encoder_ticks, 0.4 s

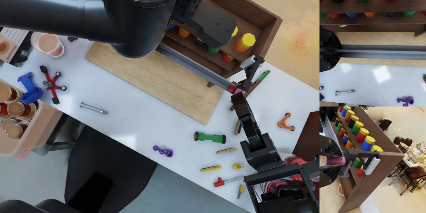R joints -6 -51 -19 -129 -145 39 -61, 462 -225 373, 72 47 -51, -2 -72 -69, 16. L joints -119 9 -105 -80 33 65 -82, 500 24 342, -2 3 -100, -100 2 2, 4. Camera 303 -47 840, 12 -4 -99, 47 -88 9
1975,1467,1829,582,396,2497,1350,16,697,2155,855,1133,2421,2792,1119,4

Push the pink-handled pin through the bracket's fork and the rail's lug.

1971,1465,1833,584,397,2497,1352,32,698,2156,856,1132,2421,2789,1117,22
